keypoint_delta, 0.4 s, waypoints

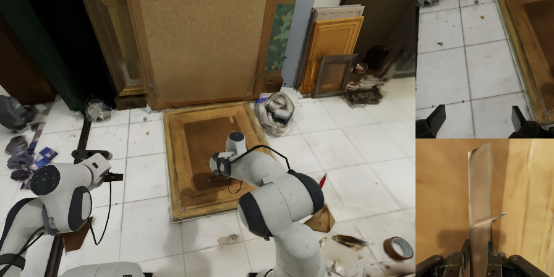R 147 1067 580, 3 100 0, 28 -1 -96, 26. L -390 753 392, -2 87 48, 100 2 0, 88. Camera 1165, 1 79 62, 100 -1 0

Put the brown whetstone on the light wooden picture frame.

R460523515501499476484500526
